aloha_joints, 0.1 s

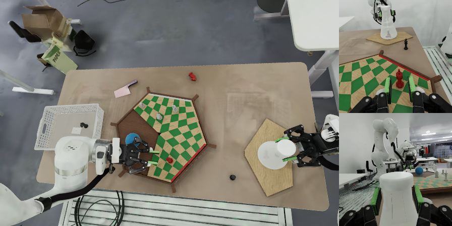R joints -25 36 -7 -107 59 48 -150, 430 -424 144, -25 93 28, 97 26 -1, 54. L joints -17 0 -10 -143 -100 119 144, 386 4 115, -1 -96 -28, -100 1 0, 28. Camera 296 -200 853, 33 21 -92, 8 -98 -19
[-0.300, -0.005, -0.166, -2.500, -1.753, 2.078, 2.522, 0.35, -0.440, 0.636, -0.127, -1.876, 1.027, 0.841, -2.625, 0.66]

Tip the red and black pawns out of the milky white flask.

[-0.300, -0.005, -0.166, -2.500, -1.753, 2.078, 2.522, 0.34, -0.436, 0.633, -0.128, -1.880, 1.029, 0.842, -2.625, 0.16]
